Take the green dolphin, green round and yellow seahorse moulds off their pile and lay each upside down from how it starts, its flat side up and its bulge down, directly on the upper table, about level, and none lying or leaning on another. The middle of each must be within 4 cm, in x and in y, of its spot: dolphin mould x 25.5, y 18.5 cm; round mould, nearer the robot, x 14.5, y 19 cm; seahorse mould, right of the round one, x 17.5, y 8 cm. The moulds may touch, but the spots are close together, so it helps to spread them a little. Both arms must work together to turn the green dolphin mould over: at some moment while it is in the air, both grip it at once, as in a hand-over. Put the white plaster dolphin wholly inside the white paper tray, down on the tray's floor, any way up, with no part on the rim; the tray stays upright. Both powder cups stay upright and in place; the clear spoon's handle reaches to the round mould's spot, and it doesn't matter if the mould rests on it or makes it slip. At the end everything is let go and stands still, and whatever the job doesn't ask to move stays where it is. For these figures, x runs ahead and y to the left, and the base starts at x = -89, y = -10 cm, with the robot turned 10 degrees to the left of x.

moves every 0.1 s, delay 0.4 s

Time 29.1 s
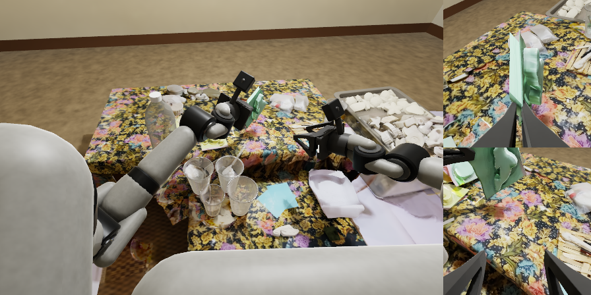C546 R558606369444539573579499561056e620550263 L520599392553538576577518438004e447584285

R501502497 L505498513511502517500
L506497513511502517500
L506497512511502517500
L507497513511501517500
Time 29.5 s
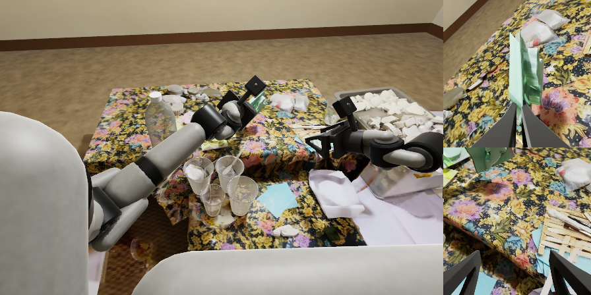C546 R567607367450552569581501558066e621540263 L521601395545541579567544439004e447579290

L506499514511501517500
L508503514510502517500
L509505514510502518500
L510507514511502517500e523497508
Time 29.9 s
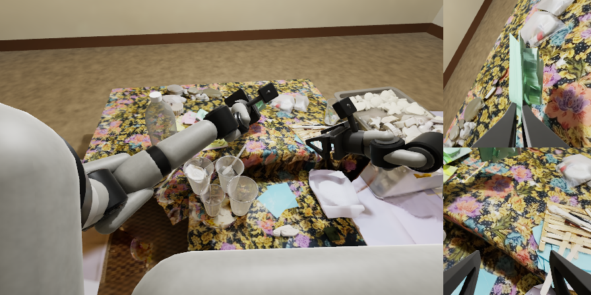C546 R567607366450553569581502558066e621539263 L524602399539541583550566444004e451573295

L512506514511502517500e526499507
L513510513510503516500
L514513511509503517500
L512509512509502514500
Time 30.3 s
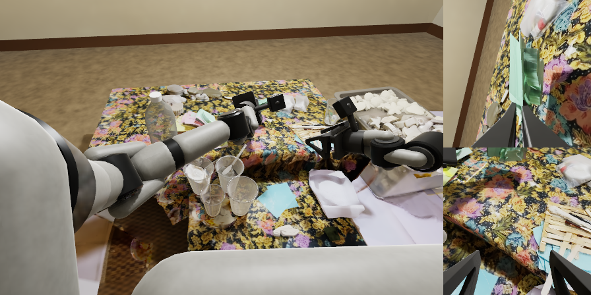C546 R567607366450553569581502558066e621539263 L527606404531540587528583452005e457569300

L512508510508502511500
L509509506505502506500
L505510503503501502500
L502506502
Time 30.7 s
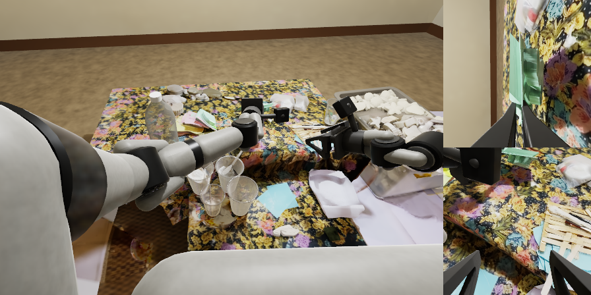C546 R567607366450553569581502558066e621539263 L530612409524536590505592462005e467568303

L500505501
L500502501501499500540e501508497
L500500501501499500540e500507498
L500502500500500500537
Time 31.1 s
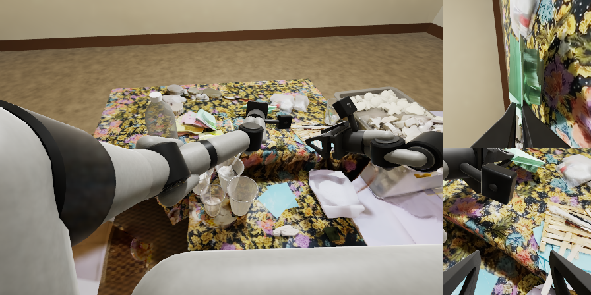C546 R567607366450553569581502558066e621539263 L533616411524533591495594467005e475567304

L500499501500500500517
L500499501500500500506
hold
hold
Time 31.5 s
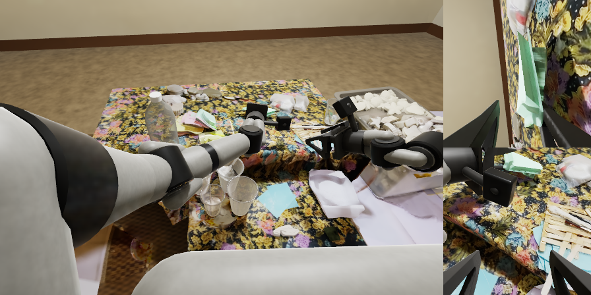C546 R567607366450553569582502558066e621539263 L533617411523532592495595468042e476569303

hold
L498499497
L497499492
L493496484499499499500
L488492479498498498500
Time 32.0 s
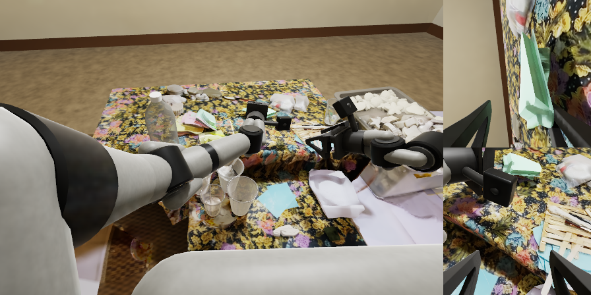C546 R567607366450553569582502558066e621539263 L533617411523533592495595468053e475569303

L486484478495499495500
L484480479493498493500
L485481487496498495500e473501494
L483487485494498493495e472503491
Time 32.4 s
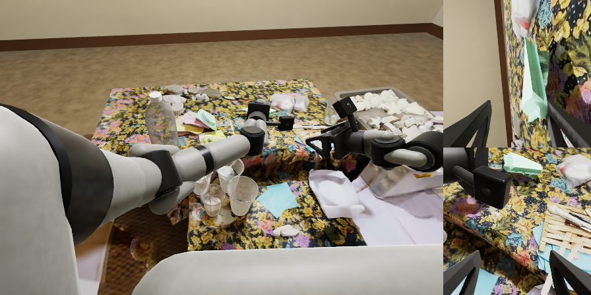C546 R567607366450553569582502558066e621539263 L534614406524532592498594467053e470570302

L478490478490497489495
L479496486493497493491
R497501501 L476500487492497493494
R496501502499500501500 L473501480488497488500
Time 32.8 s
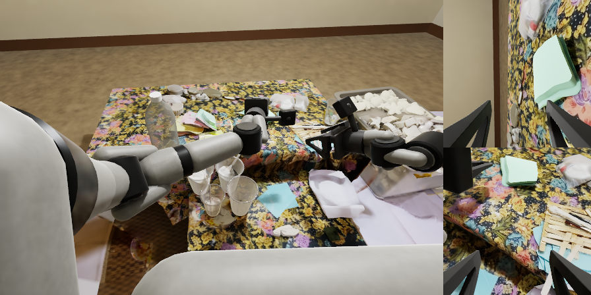C546 R567607366450553569582502558066e621539263 L531605398527536589507592461052e457570299

R496501502e498501503 L479499486493498492500
R484501508498500503500 L477503486492497492500
R474499516498501505500 L475501479489497488500
R479495514500501504500 L481500484493498492500
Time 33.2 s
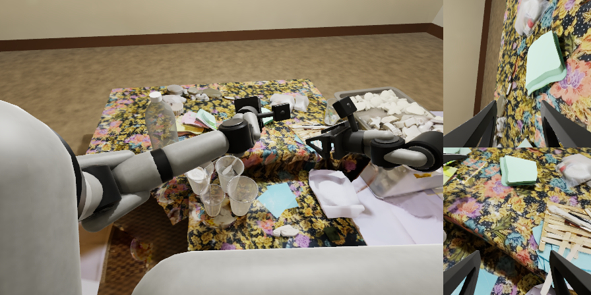C546 R567607366450553569582502558066e621540264 L525600390531542585522584450042e447571294

R479497514499501505500 L481504489494498495500
R475500517497502505500 L483503486492498492500
R465499520497502507500 L480499483491498490500
R476497514499501505500 L486503489494498495500
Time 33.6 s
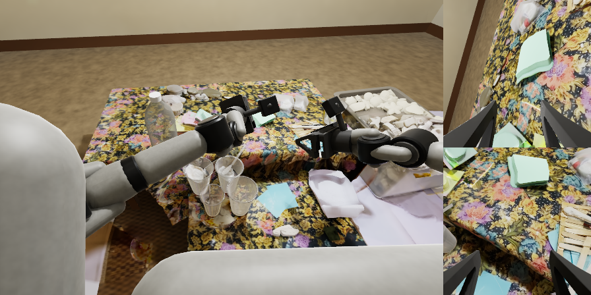C546 R559608368447554566581510557066e619545266 L517598383536546581536574443042e438572287

R477499512498501505500 L486505488494498495500
R473503514496502506500 L484501485493498492500
R464501517496502508500 L479499484492498491500
R475499512498501506500 L486503489494499495500
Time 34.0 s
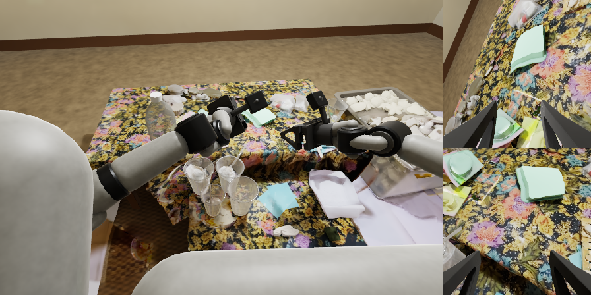C546 R549608373446553565582517555066e615556271 L511596378540549578545564437042e432574282

R477499512497501505500 L487504488494499495500
R473502515496502505500 L485500485492498491500
R464501517496502507500 L481499483492498491500e481492483
R474499511497500506500 L488504488494499495500e485488491
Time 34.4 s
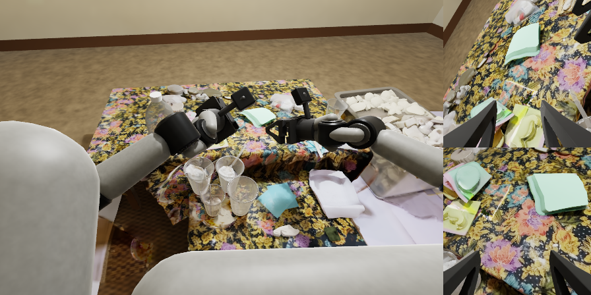C546 R539608378443552564582525552066e609563277 L506595372543550575553553434042e427574275

R477500511497500505500 L487502491496498496500
R473502515496502506500 L487498490495498493500
R463502516496502508500 L484498487494498493500
R473499510498500505500 L490504490495499496500e487485493
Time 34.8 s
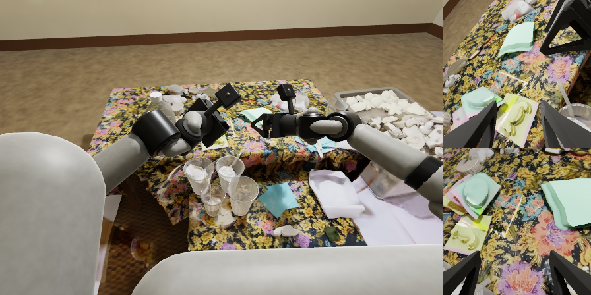C546 R528609383441551563581534548066e601569283 L501594366548552570559540430042e422574270

R476499510497500504500 L494504494497499498500e489481499
R476501513496502505500 L494502498
R472501513496502506500 L491500502500498500500
R474499510497500505500 L494500500499499499500
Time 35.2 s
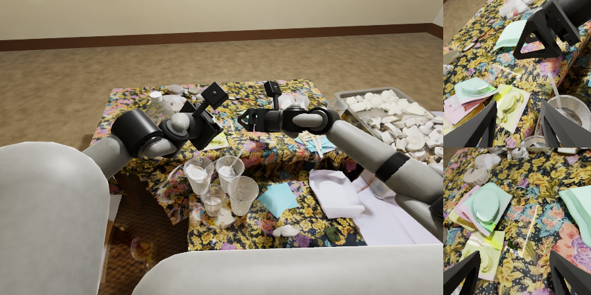C546 R518609388439550561579542544066e593573289 L497592362552552567564529428042e418571265

R485500506499500503500 L495501500e494485501
R488500504499500502500 L497503500e494484503
R489503505498500502500 L496502502
R488502505498501502500 L495501504
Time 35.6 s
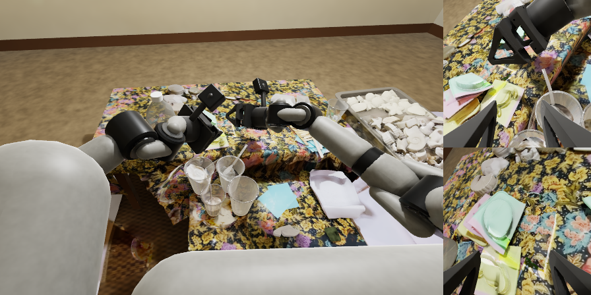C546 R509610392437549560577549540066e585575293 L496593360553553566564525428042e415566265

R489500504499500502500 L496501503
R491500504499500502500 L496502503e497488503
R492501504 L497502502e497486503
R491500503499500502500 L498501501
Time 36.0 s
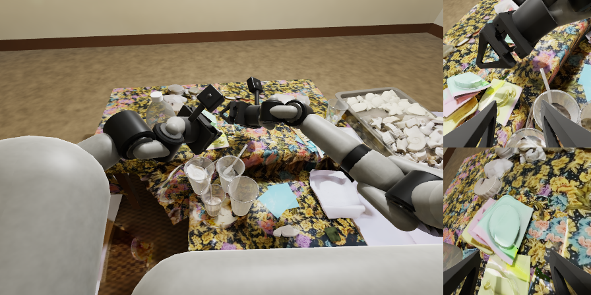C546 R505610394436549560576552539066e581575296 L496593359554553565564524427042e413562265

R493500503
R495500503
R497500502 Le498490502
R498500501 Le498491502
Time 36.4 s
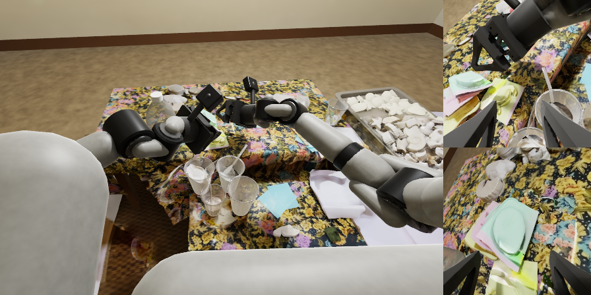C546 R502610395436549559575554537066e578576297 L495593359554553566564525428042e413559266

hold
hold
hold
hold
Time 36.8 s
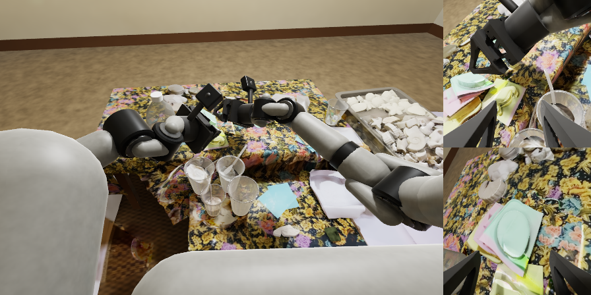C546 R500610396435549559575555537066e576575298 L495593360553553566565525428042e413558266

hold
hold
hold
hold
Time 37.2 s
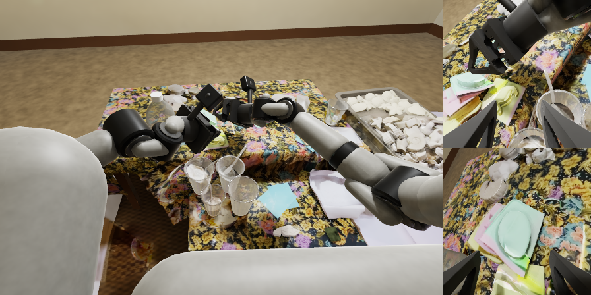C546 R500610396435548559575555537066e576576298 L495593360553553566565525428042e412558266

hold
R494506504
R489510508500501500500
R481514513
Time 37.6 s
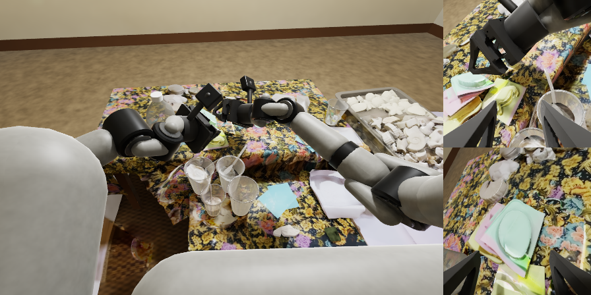C546 R500610396435548559575555537066e576576298 L495593360553553566565525428042e412557266

R474515516502501500500
R480508510 Le499489502
R484504507 Le498487503
R488506510 L498498502
R491507508 L499498502
